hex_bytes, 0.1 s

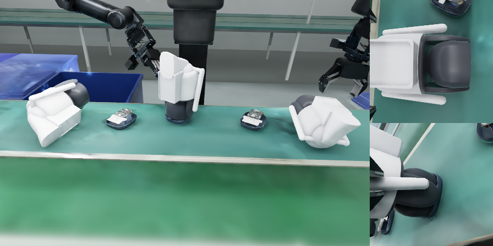R -81 348 931, 55 64 -53, 51 25 82, 20. L 509 324 717, -10 99 3, 99 10 -2, 100. Camera 512, 1 52 85, 100 -2 0

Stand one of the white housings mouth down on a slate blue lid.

8068087FD800800800A0E8047FB83680080080010E
